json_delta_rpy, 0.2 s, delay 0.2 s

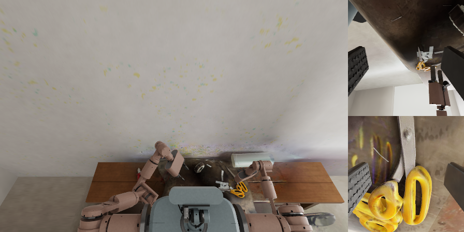R 405 -429 41, 9 4 -100, 37 -93 -1, 77. L 384 8 223, -20 -49 -85, 93 -38 0, 77. Camera -114 49 1408, 66 2 -75, 0 -100 -3

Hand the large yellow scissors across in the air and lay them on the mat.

{"right": {"position": {"x": 0.5, "y": -1.2, "z": -3.9}, "grip": 0.93}}
